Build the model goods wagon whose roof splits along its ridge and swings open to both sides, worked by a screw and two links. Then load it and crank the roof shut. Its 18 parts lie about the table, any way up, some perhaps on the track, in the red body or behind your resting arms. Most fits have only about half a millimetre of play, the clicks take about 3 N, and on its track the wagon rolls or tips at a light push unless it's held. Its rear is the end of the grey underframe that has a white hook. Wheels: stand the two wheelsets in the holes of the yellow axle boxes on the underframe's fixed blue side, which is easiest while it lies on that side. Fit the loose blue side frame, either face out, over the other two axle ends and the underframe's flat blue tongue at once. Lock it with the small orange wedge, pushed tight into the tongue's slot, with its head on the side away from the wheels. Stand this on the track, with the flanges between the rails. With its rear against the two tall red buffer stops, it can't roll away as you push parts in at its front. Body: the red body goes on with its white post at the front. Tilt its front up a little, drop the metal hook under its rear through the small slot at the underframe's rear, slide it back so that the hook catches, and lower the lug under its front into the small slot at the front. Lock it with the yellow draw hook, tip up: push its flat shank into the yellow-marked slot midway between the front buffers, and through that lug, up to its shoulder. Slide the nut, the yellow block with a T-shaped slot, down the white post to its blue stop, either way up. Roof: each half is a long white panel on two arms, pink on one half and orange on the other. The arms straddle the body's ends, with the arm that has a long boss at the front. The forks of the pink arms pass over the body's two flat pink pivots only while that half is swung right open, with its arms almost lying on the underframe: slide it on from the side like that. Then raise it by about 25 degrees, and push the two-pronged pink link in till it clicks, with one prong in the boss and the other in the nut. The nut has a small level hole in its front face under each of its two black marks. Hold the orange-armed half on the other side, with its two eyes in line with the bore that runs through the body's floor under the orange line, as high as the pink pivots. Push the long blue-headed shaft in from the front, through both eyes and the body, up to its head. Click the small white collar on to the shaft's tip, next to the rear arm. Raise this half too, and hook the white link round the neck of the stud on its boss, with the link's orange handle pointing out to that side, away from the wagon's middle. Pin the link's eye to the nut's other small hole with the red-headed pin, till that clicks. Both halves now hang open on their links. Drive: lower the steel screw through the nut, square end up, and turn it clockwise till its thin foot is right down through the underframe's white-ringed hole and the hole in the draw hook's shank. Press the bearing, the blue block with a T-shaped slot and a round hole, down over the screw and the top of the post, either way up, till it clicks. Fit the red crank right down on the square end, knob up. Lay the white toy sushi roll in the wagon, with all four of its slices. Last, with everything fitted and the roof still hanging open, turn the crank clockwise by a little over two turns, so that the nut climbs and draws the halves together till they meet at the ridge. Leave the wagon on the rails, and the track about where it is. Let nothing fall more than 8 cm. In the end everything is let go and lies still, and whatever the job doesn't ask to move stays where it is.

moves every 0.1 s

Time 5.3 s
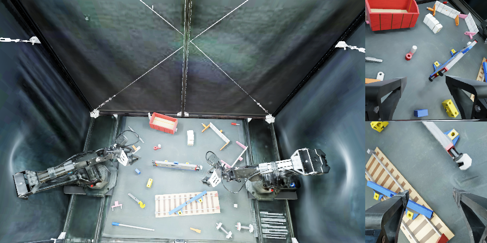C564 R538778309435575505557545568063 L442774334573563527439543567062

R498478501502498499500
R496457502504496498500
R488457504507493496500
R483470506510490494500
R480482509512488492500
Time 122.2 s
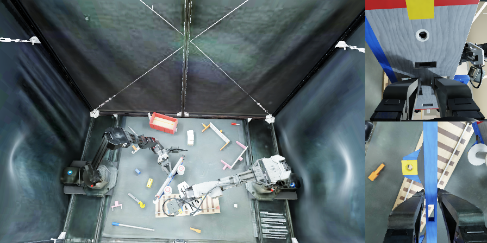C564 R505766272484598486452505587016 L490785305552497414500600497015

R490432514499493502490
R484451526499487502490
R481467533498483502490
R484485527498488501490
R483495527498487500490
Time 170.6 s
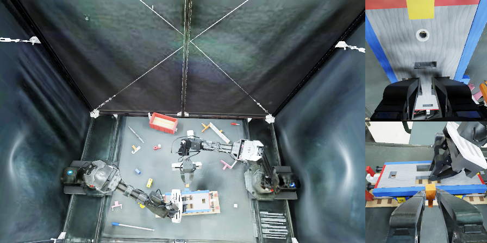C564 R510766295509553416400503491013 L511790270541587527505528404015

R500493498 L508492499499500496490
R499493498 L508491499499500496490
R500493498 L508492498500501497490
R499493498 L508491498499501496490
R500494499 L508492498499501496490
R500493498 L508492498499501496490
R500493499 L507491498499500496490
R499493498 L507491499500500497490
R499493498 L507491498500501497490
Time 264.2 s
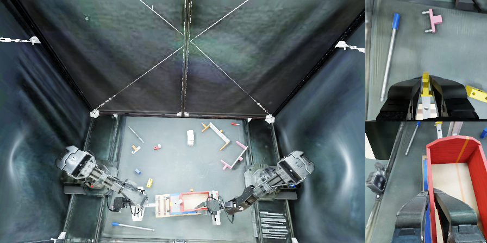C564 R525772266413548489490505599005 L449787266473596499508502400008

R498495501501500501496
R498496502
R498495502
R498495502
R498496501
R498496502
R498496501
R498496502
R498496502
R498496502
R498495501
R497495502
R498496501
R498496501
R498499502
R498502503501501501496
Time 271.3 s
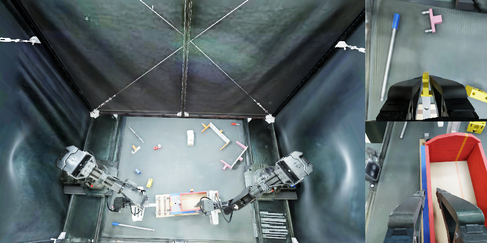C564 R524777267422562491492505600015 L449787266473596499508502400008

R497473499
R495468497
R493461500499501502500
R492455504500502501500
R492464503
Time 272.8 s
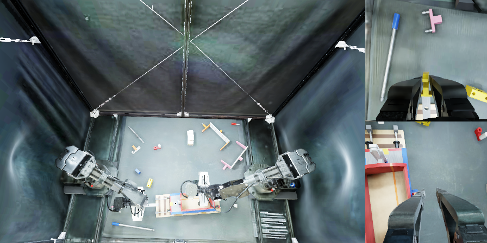C564 R516760292450584519501478598015 L449787266473596499508502400008

R501494513495495481500 L506505500501500495493
R501494507493492483500 L512509500501500491493
R500494500491489485500 L514512500501500488493
R498494496489488486500 L514513500501500487493
R496493493487487489500 L513511500500501489493
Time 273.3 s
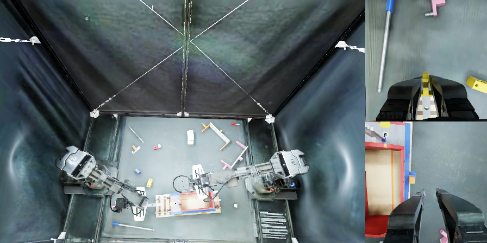C564 R516760295474596504481491598015 L454792266486599500509501400008

R495494491486486490500 L512509501500501492493
R493493490485485493500 L510507500500501495493
R491492488485484495500 L508507501
R489492488484484497500 L504506501
R488492487484484498500 L503504501
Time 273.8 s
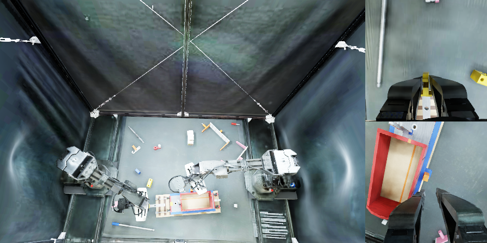C564 R513761292489597479458515589015 L457794266492600500508500400008

R486492489483484500500 L502501501
R485492489483484501500
R484491489482485503500
R483491490482485504500 L502501501
R482490492482485506500 L502501501
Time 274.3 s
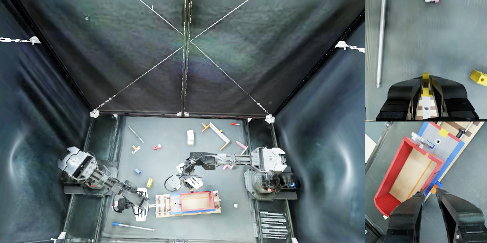C564 R508762289498588453438536570015 L457794266491600500508501400008

R481490493482486508500
R480490495482487510500
R480489497481487510500
R480489498481488512500
R480489500481488513500
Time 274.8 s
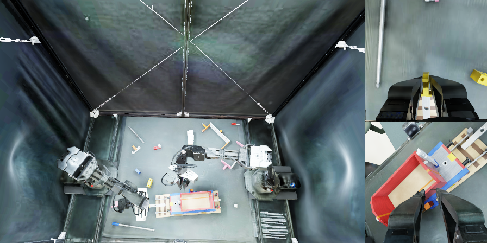C564 R501762289501573431422544545015 L457794266492600500508501400008

R480489501482490514500
R480488502482490515500
R480488504482491516500
R481489506482492517500
R482489509483494518500
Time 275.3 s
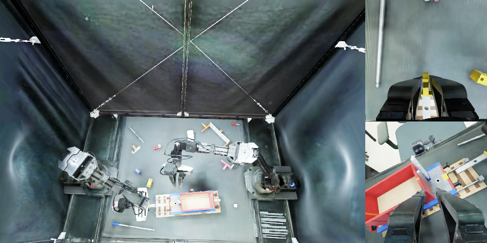C564 R495763292500552415409536522015 L457794266492600500508501400008

R483489510483495519500
R484489512484496520500
R485490514484496520500
R485493515484497520495
R485497515484497521495
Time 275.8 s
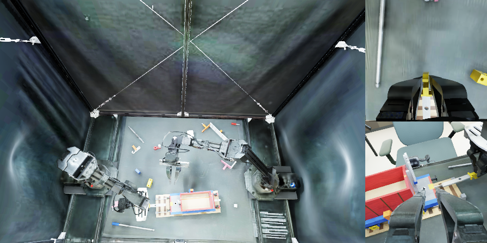C564 R490765299495530405402516510012 L457794266492600500508501400008

R487509513487499518500
R491520510490499514500
R493521506493499511500
R495518503495499507500
R496513502498499505500
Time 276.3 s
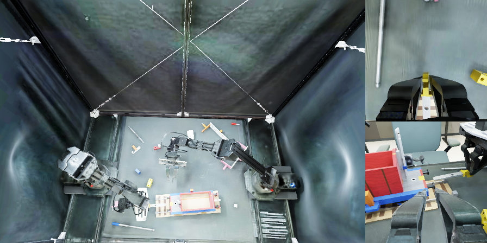C564 R488778303493517402400504508011 L457794266492600500508501400008

R496509501499500504500
R497505500500500504500
R497503501500500504500
R497501501500500504500
R497500501500500504500
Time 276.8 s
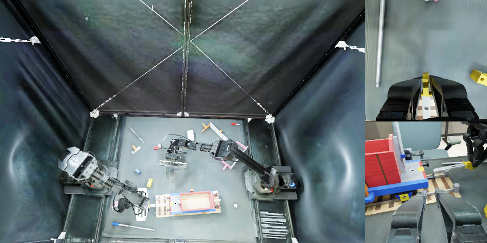C564 R488784303493516401400504507011 L457794266492600500508501400008

R496499501500500504500
R496498502501500504500
R496498502501500504500
R496496501501499504500
R496492501500500504500
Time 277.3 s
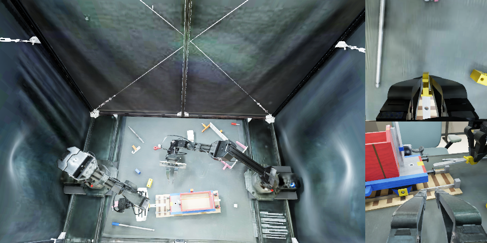C564 R488787303493516402400504507011 L457794266492600500508501400008

R496490501500500504500
R497489501500500504500
R497489500500500504500
R497490501500500504500
R497490501500500504500
R497490501500500504500
R497489500500500504500
R497490500500500503500
R497490501500500503500
R497490501500500503500
R497489501500500504500
R497490501500500504500
R497490501500500504500
R497490501500500503500 L503499500499500498493
R497489501500500503500 L505500501497500496493
R497490501500500503500 L508499502497500495493
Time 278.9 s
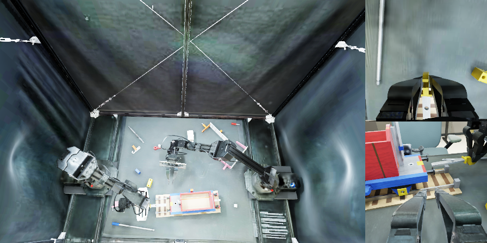C564 R488787303493516402400503507011 L459795266494600499508499400008

R497490501500500504500 L507499502497499496493
R497490500500500503500 L505499502498499497493
R497489501500500504500 L504500500
R497489501500500503500 L505501500
R497490500500500503500 L506501499
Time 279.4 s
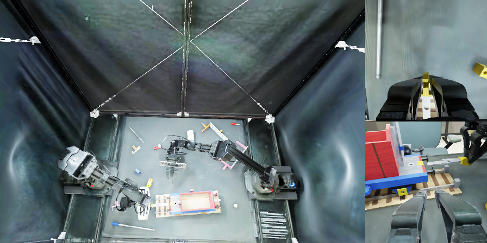C564 R488787303493516402400503507011 L461795266498600497509497400008

R497489501500500503500 L505501500
R496489501500500504500 L504499499
R497489501500500504500 L503499499
R497489501500500504500 L502500498
R497489501500500503500 L501499499
R497490501500500503500 L500498499
R497489501500500503500
R497490501500500503500 L500498499
R497489501500500504500 L501498499
R497490501500500503500 L501498499
R497489500500500504500 L501498499
R497490501500500503500 L501498499
R497489501500500503500 L501498499
R497490501500500503500 L501498499
R497489501500500504500 L500498499
R497490501500500503500 L500498499
R497490501500500503500 L501498498
R497489500500500504500 L500498499
R497489501500500504500 L501498499
R497490501500500503500 L500498499
R497489501500500503500 L500498499
R497490500500500503500 L500498499
R497489500500500504500 L500498499
R497489500500499504500 L500498499
R497489501500500503500
R497489500500500503500
R497489501500500504500 L501498499
R497489501500500504500 L501498499
R497489500500500503500
R497489501500500503500 L501498499
R497490501500500503500
R497489501500500504500 L501498499
R497489501500500504500
R497489501500500503500
R497489501500500503500 L502498499
R497489500500500503500 L503498498499501501493
R497489501500500503500 L505498499
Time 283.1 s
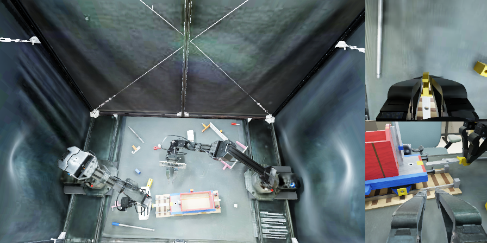C564 R488788303493516402400503507011 L462794266497600496508496400008

R497489500500500504500 L506499500
R497489501500500504500 L506501500
R497489501500500503500 L505502500
R497489501500500503500 L505501500
R497489501500500503500 L506502500
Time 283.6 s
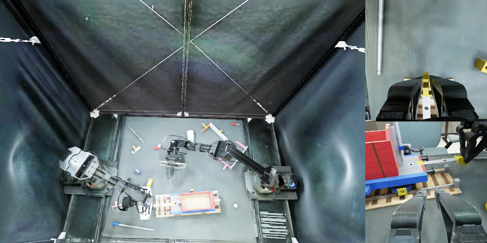C564 R488788303493516402400503507011 L464794266497600495508496400008

R497489500500500503500 L505502500
R497489501500500504500 L506501500
R497489501500500504500 L507501501
R497489500500500503500 L508501502
R497489501500500503500 L509501501
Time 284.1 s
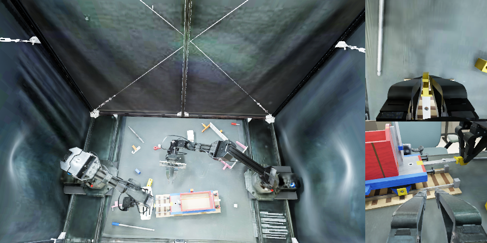C564 R488788303493516402400503507011 L464794266495600496508496400008

R497489500500500503500 L508500501
R497489501500500504500 L507499501
R497489500500500503500 L506498501500499498493
R497489501500500503500 L506499502
R497489500500499504500 L506498501
R498489501500500503500 L507498501
R497488501500500504500 L507499502
R497489500500500503500 L507498501
R497489501500500503500 L507498501
R497489500500500503500 L507498501
R497489500500500504500 L507498501
R497489501500500503500 L507498501
R497489500500500503500 L506498501
R497489501500500504500 L505499501
R497489500500500503500 L505499501
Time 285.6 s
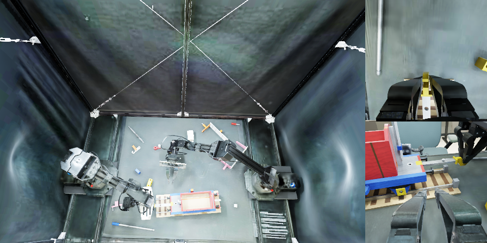C564 R488788303493516402400503507011 L464794266496600496507496400008

R497488501500500504500 L505499501
R497488501500500504500 L504499501
R497489501500500503500 L503499501
R497489501500500503500 L504499501
R497489501500500503500 L503499501
R497489500500500503500 L503499501
R497488501500500504500 L502500500
R497489501500500503500 L502500501
R497489501500500504500 L502500501
R497489501500500503500
R498489501500500503500
R497488501500500504500
R497489500500500503500
R497488501500500504500
R498489501500500503500
R498489501500500503500
R497489500500500503500
R497489500500500503500
R497489500500500503500 L497499501
R497488501500500504500 L495499501
R498489501500500503500 L494499501501500499493
R497488501500500503500 L492499501
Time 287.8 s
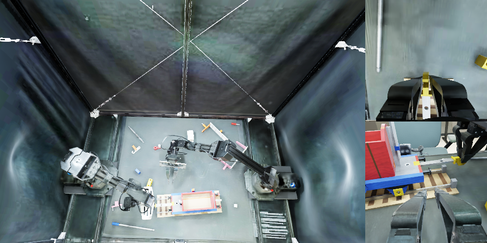C564 R488788303493516402400503507011 L465794266498600496508496400008

R497489501500500503500 L492499501
R497489501500500503500 L492500500
R497489501500500503500 L491501500
R497488501500500504500 L491502500
R497488500500499504500 L491502499
R497488501500500503500 L491502499
R497489501500500503500 L491502499
R497489500500500503500 L490502499
R498489500500499503500 L490502499
R497489501500500504500 L491502498
R498490501500500503500 L490503500
R497489501500500503500 L490502499
R497489501500500503500 L490502499
R497489501500500504500 L490502499
R497489500500500503500 L490503499
R497489501500500503500 L489503498
R497489501500500503500 L489502498
R497489501500500503500 L490502499
R497489501500500503500 L492502499501501501493
R497490501500500503500 L494501499501501500493
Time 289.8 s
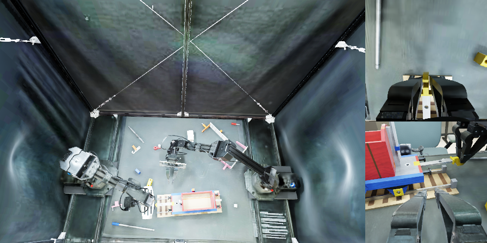C564 R488788303493516402400503507011 L466794267500600496509496400008

R497489501500500504500 L499502500501501499493
R497489501500500503500 L503504500501501499493
R497488500500500503500 L504504500
R497489501500500503500 L504504500
R497489500500500503500 L504503500
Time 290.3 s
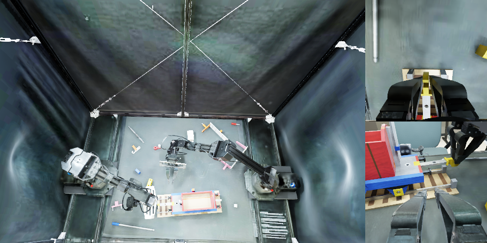C564 R488788303493516402400503507011 L470794267504600497509496400008

R497489501500500504500 L504503501501502502493
R498490501500500503500 L504503500501502502493
R498489501500500503500 L504503500501502503493
R497489501500500503500 L503503500500501503493
R497489500500500503500 L502503499
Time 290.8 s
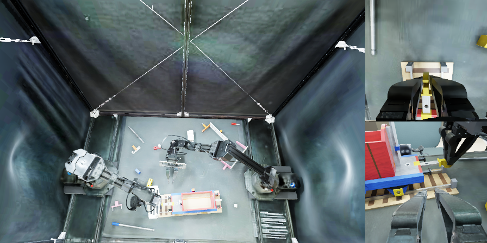C564 R488788303493516402400503507011 L475794268503600497509496400008

R497489500500500503500 L500503499
R497489501500500504500 L500502499
R498490500500500503500 L501502499
R497489501500500503500 L501502498
R497489501500500503500 L498502499
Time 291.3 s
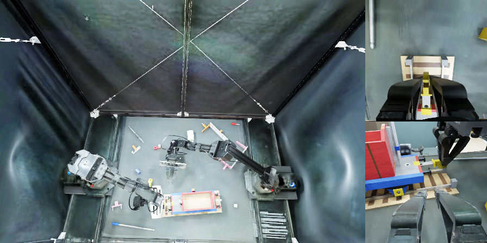C564 R488788303493516402400503507011 L478794268503600496509496401008

R497489501500500503500 L496502498
R497489501500500503500 L494501498
R497488500500500504500 L493501499
R497489501500500503500 L493501499
R497489501500500503500 L493501498
R497489501500500503500 L494501498
R497488501500500504500 L494501499
R497489501500500504500 L493501498
R497489501500500503500 L494501499
R497489500500500503500 L493501498
R497489501500500503500 L493501499
R497489501500500503500 L493501498
R497489500500500503500 L493501498
R497489501500500503500 L493501499
R497489500500500503500 L493501499
R497489501500500503500 L494501498
R498490501500500503500 L493501498
R497489501500500503500 L493501498
R497489501500500503500 L496502498
R497488500500500504500 L498502498501502501493
R497489501500500503500 L502502499
R498489501500500503500 L502501499501500500493
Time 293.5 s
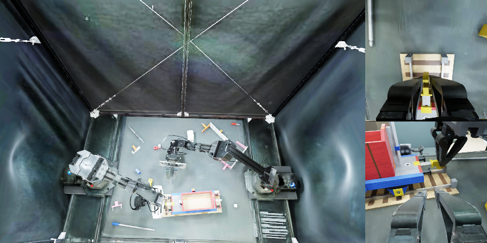C564 R488788303493516402400503507011 L480794268504600497509497400008

R497489500500500503500 L502502500
R498489500500499503500 L501502499
R497489501500500503500 L501502500
R497489501500500503500 L501501499501501500493
R497489501500500503500 L501501500
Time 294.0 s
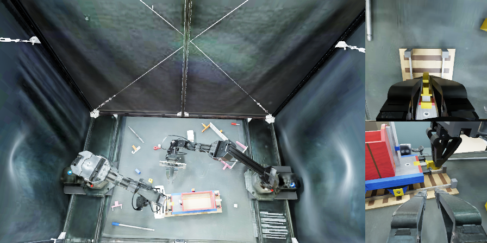C564 R488788303493516402400503507011 L482794268505600498509497400008

R497489501500500504500 L501501500
R497489501500500503500 L499502499
R497489500500500503500 L497501499
R497488501500500504500 L493501499
R497489501500500503500 L492500498
R497489501500500503500 L492500498
R497488501500500503500 L492500499
R497489501500500503500 L493500499
R497489501500500503500 L492500498
R497489501500500503500 L492500498
R497488501500500504500 L492501498
R497489500500500504500 L492500498
R497489500500500503500 L492501499
R497489501500500503500 L492501499
R497489500500500503500 L492500498
R498490500500499503500 L492501499
R497488501500500504500 L492500498
R497488500500500504500 L492500498
R497489500500500503500 L492501499
R497489501 L492500499
R498489501500500503500 L492499498
R497489501500500503500 L493499498
R497489501500500503500 L496500499
R497489501500500503500 L499500499
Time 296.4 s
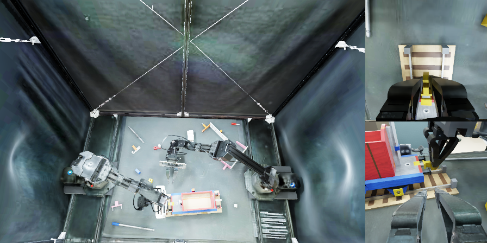C564 R488788303493516402400503507011 L484794268506600498509497400008

R498490501500500503500 L500501499
R497489500500500503500 L499502499
R497489501500500503500 L499501499
R497489501500500504500 L498501499
R497489501500500503500 L496502499
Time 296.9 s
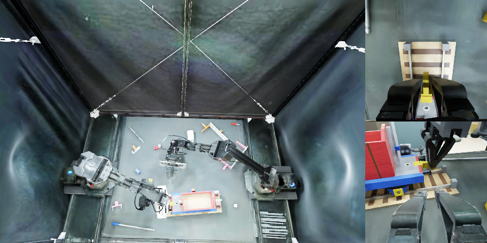C564 R488788303493516402400503507011 L485794268506600498509497400008

R497489500500500503500 L494501498
R497489500500500504500 L494500498
R497489501500500504500 L493500498
R497489501500500503500 L493500499
R498489501500500503500 L494500498
R497489500500500503500 L494500499
R498489501500500503500 L494500498
R497489501500500503500 L494500498
R498489500500499503500 L494500498
R497488501500500504500 L494500499
R497488500500500504500 L494500499
R497489501500500503500 L494500499
R497489501500500503500 L494500498
R497488501500500504500 L494500499
R497489501500500503500 L494500499
R497488501500500503500 L494500498
R497489500500500503500 L494501498
R497489501500500504500 L494500499
R497489501500500503500 L495500498
R497489501500500503500 L496500498
R497489501500500503500 L496500497
R497489501500500504500 L495501497
R497489501500500503500 L496500498500501501514
R498490501500500503500 L497501499500501501513
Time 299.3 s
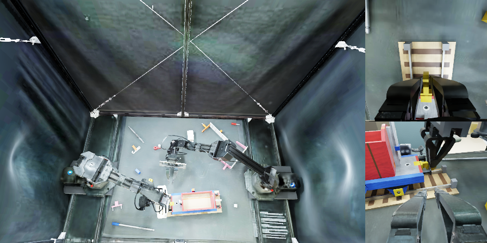C564 R488788303493516402400503507011 L486794268506600498510497401014

R497489501500500503500 L497501499500501501510
R497489501500500503500 L495502497
R497489501500500503500 L495501497
R497489501500500503500 L495501496
R497489501500500504500 L495500496
R497489501500500503500 L494501496
R497489501500500503500 L494502496
R497488501500500504500 L495501496
R497489501500500503500 L494502496
R497489501500500503500 L494502496
R497489500500500503500 L494502496
R497489500500500504500 L494501495
R497489500500500503500 L494502496
R497489501500500503500 L495502496
R502481498500500503509 L494490496
R507472496499500504509 L495477495
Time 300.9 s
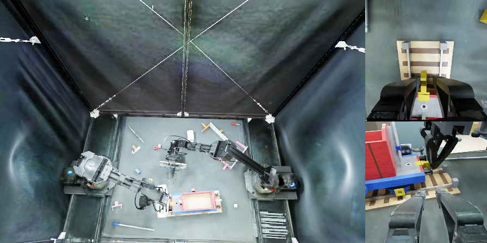C564 R489788303493516401400504507016 L486793269505600498510498401019

R510463493499500504516 L493467496
R510458494499500505511 L491461497
R510458494499500505516 L480468502498495499500
R511459493499500505511 L471474507498489499500
R511459493499500505516 L471486508497483500500
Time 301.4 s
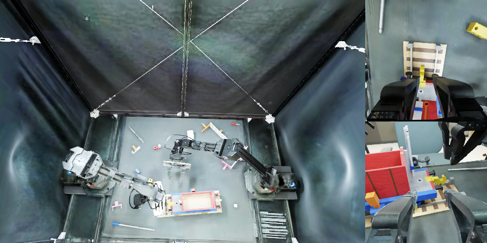C564 R495777300493514401400504508041 L481779271507600497520496402019

R512460492499500505511 L476494507497481501500
R513460492499499505517 L481500505497480502500
R513460491499499505511 L483501505497479502500
R508469493499499504506 L484501506498479502500
R503478495499500504500 L485501506497479501500
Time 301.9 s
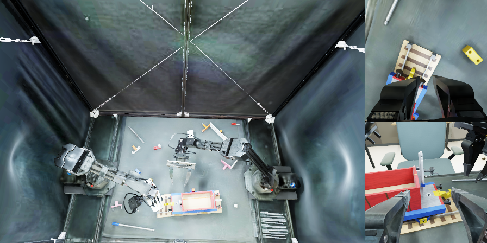C564 R499768298493513401400503508059 L476778275508600496551492415019

R501484497500500504500 L484502506497479502500
R500486498500499504500 L484503506497479502500
R500485497500499504500 L485504506497479502500
R500486497500499504500 L485504506497479502500
R500486497500499504500 L485505506497479502500
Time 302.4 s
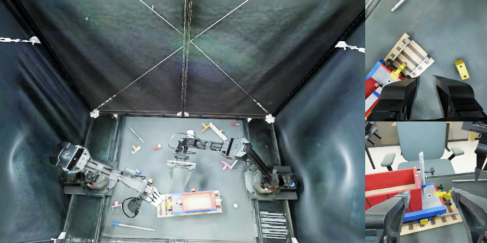C564 R500767298492513401400503508059 L473778280510599495578489438019

R499486498500499504500 L486505507498479502500
R499486498500499504500 L486506507498479503500
R500486497500499504500 L486506507497479503500
R499486498500500504500 L486506507497479503500
R499487498500500504500 L486507506497479502500
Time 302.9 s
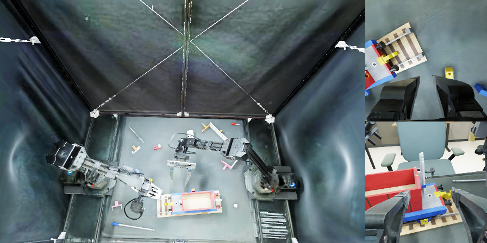C564 R500767298493513401400503508059 L470778284510599495593489466019

R499487498500499504500 L487507506497479503500
R500486498500499504500 L487507507497479503500
R499486498500499504500 L487508507498478503500
R499487497500499504500 L488508507498479503500
R500487498500499504500 L489509506498479503500
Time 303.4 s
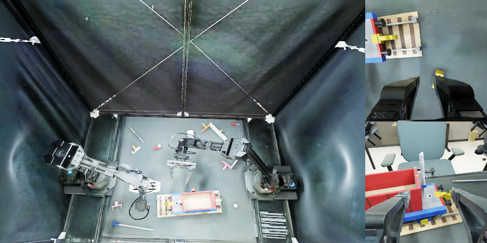C564 R500767298493513401400503508059 L467780289510599495599490504019

R499487498500499504500 L489509507498479503500
R499487498500499504500 L489509506497479503500
R499488498500499504500 L490509506497479503500
R499487497500499504500 L490510507498478503500
R499487498500499504500 L490510506498479503500
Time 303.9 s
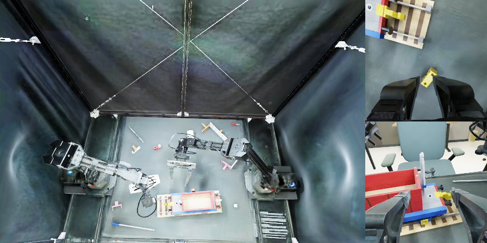C564 R500767298493512401400503508059 L464783294510599495592493539019

R499487498501500504500 L490511506498479503500
R499486498501500504500 L490512506498479504500
R499487497500499504500 L491512506498479504500
R499487498500499504500 L492512505498479504500
R499486498500499504500 L491514505498479504500
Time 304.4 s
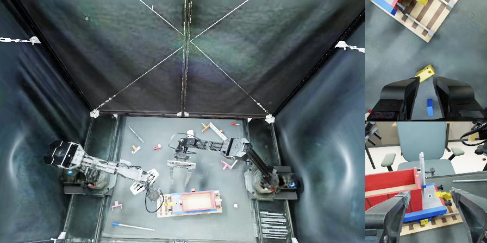C564 R500767298493513401400503508059 L462785298510599495573496568019

R499487498500499504500 L492514505498479505500
R499487498500499504500 L493515504499479505500
R499488498500499504500 L493516504499479505500
R499487498501500504500 L494515504499479505500
R499487497501499504500 L493516505499480505500
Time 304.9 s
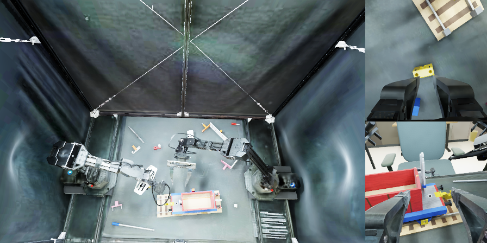C564 R500767298493513401400503508059 L461789300508600496545500589019

R499486498500499504500 L494513503499487504500
R499487498500499504500 L495512501500492504540
R499487498500500504500 L494513501500493505540
R499486498500499504500 L495513501500492505529
R499487498500499504500 L497512502500492504509
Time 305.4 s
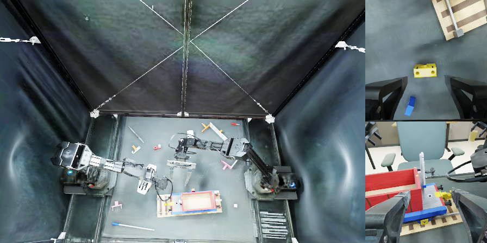C564 R500767298493513401400503508059 L460793302504600497530502595060

R499486498500499504500 L498512501500492504500
R499487497500499504500 L499508500500495502500
R499487498500499504500 L499504498
R499487498500500504500 L499502498
R499487498500500504500 L498503498
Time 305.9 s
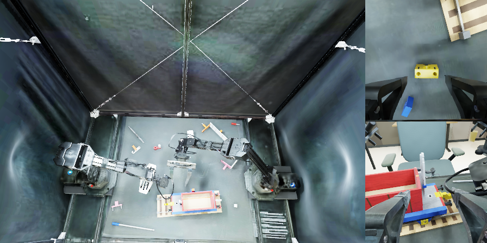C564 R500767298493512401400503508059 L460795303503600497524502597061

R499487498500499504500 L498503498
R499487498501499504500 L498503498
R499487498501500504500 L497503498
R499487498500499504500 L497503498
R499487498500499504500 L497503498
R499487498500499504500 L497503497
R499487498500499504500 L496503497
R499487498500500504500 L497503498
R498487498500500504500 L497503498
R499487498501500504500 L497503498
R499487498500500504500 L496513497500501502500
R499488498500499504500 L494522497500502503500
R499487498500499504500 L493520498500502503500
R499487498500499504500 L491520498500501503500
R499487498501499504500 L492520497500501503500
